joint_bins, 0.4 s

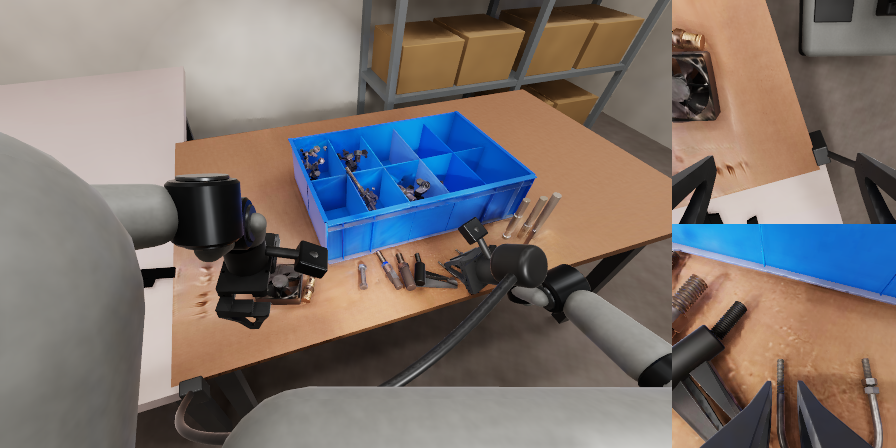R joints 5 47 -14 -106 23 23 -21, 529 -209 25, 62 45 -64, 59 -81 0, 16. L joints -54 73 -74 -142 -6 58 -58, 342 179 184, -3 -1 -100, -100 -1 3, 89. Torso joints 640. Base. Camera 63 62 634, 70 -1 -72, 0 -100 1

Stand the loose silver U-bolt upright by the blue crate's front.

128 126 128 134 123 123 121 48 128 128 128 128 128 128 128 255 128 128 128 128
